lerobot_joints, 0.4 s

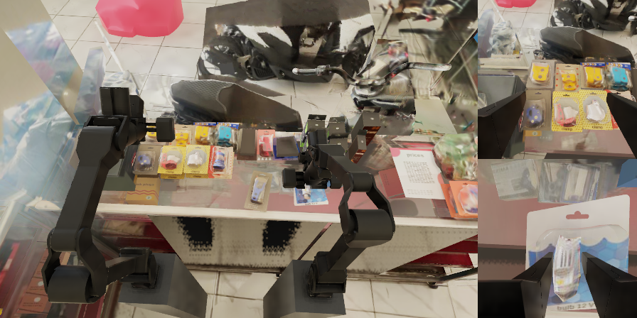R joints 2 97 57 -43 0 0, 309 -238 30, 13 1 -99, 4 -100 -1, 27. L joints 1 70 73 -45 1 0, 349 256 274, 74 1 -68, 2 -100 1, 86. Camera -124 -20 852, 54 2 -84, 5 -100 1
{"right_j1.pos": 2.4, "right_j2.pos": 96.7, "right_j3.pos": 57.2, "right_j4.pos": -43.0, "right_j5.pos": -0.2, "right_j6.pos": 0.1, "right_grip.pos": 31, "left_j1.pos": 1.2, "left_j2.pos": 70.1, "left_j3.pos": 73.2, "left_j4.pos": -45.4, "left_j5.pos": 0.5, "left_j6.pos": -0.1, "left_grip.pos": 100}

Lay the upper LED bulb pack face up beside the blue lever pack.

{"right_j1.pos": 2.2, "right_j2.pos": 96.6, "right_j3.pos": 56.5, "right_j4.pos": -42.2, "right_j5.pos": 0.1, "right_j6.pos": -0.3, "right_grip.pos": 27, "left_j1.pos": 1.2, "left_j2.pos": 70.1, "left_j3.pos": 73.2, "left_j4.pos": -45.4, "left_j5.pos": 0.5, "left_j6.pos": -0.1, "left_grip.pos": 100}
